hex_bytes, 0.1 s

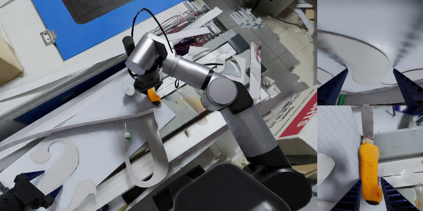R -34 764 308, 0 100 0, 90 0 43, 41. L -429 767 -72, 23 91 35, -83 -1 55, 97. Camera 784, 0 95 30, 100 0 0

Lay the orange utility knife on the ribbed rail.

8027FE7EB800800800FFF7FD8057F38008008000D3
